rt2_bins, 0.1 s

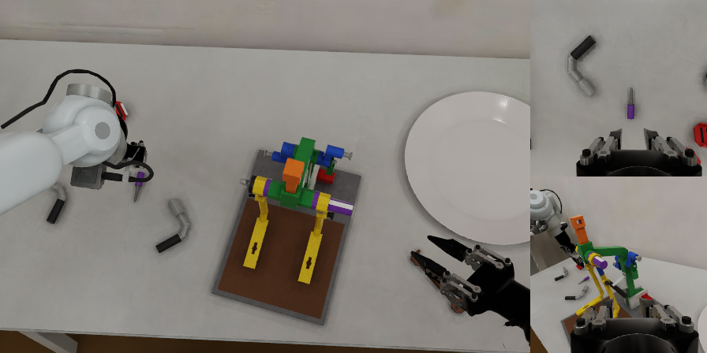R 418 -208 221, 59 72 -37, 72 -67 -16, 39. L 581 274 86, 26 -1 -96, 4 100 1, 33. Camera 113 -1 1092, 42 3 -91, 8 -100 0

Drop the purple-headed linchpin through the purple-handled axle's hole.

0 128 128 128 128 128 128 140 128 128 123 128 128 126 161
